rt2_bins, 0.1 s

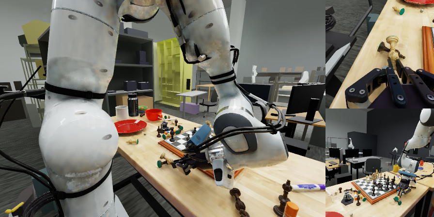R 300 -3 27, -21 82 -53, 97 26 1, 15. Camera -39 -310 370, 64 73 -25, 75 -66 0

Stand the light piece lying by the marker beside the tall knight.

0 128 128 145 128 128 128 254
